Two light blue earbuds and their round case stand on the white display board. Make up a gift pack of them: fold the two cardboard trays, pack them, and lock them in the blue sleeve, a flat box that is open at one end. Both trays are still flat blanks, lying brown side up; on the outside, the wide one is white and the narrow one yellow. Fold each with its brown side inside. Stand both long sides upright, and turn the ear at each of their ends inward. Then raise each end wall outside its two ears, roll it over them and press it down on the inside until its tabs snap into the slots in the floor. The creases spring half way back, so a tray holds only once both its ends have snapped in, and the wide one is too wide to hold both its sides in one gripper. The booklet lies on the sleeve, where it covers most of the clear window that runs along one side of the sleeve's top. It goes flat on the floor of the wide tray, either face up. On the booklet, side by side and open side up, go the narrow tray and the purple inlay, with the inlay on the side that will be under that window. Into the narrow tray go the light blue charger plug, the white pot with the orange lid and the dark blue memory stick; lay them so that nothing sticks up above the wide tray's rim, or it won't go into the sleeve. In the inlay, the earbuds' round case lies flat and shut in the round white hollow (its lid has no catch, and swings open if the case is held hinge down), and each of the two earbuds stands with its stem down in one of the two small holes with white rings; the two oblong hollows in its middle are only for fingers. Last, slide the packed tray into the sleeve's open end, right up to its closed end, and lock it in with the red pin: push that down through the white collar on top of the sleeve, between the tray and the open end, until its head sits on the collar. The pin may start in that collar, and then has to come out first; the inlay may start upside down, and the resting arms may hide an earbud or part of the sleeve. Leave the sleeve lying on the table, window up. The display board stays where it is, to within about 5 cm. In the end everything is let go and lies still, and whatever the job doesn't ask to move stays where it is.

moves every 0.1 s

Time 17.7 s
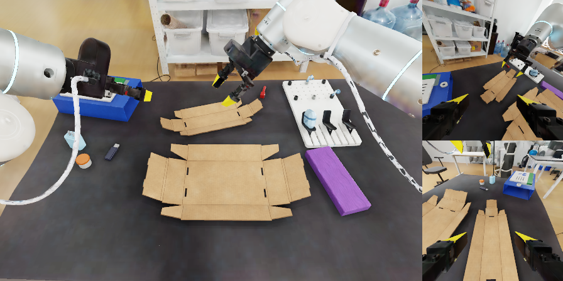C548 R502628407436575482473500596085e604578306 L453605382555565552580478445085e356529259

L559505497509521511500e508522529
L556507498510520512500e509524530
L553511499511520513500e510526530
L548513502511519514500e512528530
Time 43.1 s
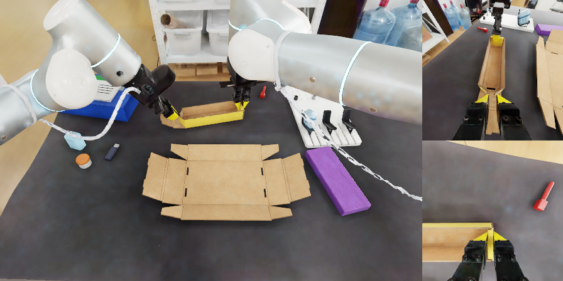C548 R519644412498600500597502523008e588564306 L470640399549587512533494406010e366576289

R499506496 L488493498493488498488
R499506496 L489494498493488498492
R499506496 L491498498496493500500
R499506497 L495501499
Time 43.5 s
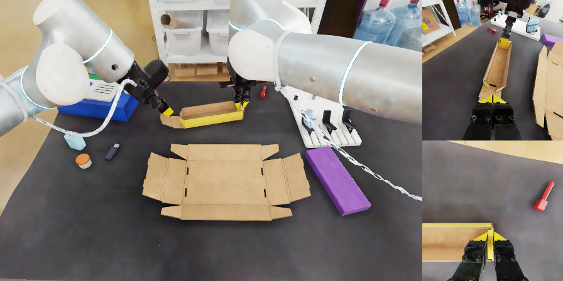C548 R519644412498600500597502523008e588564306 L467637398549586512545487411000e364574288

R499506497 L498503499
R499506496 L499503499
R499506496 L499503499
R499506497 L499503499
R499506497 L499502499
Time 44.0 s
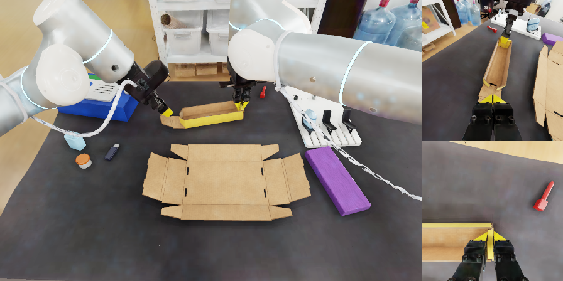C548 R519644412498600500597502523008e588564306 L467638398548587512545487412000e364573287

R499506496
R499506496
R499506496
R499506497 L488499499497494499500
R499506497 L477497497493488498500
R499506497 L467495497492486498500
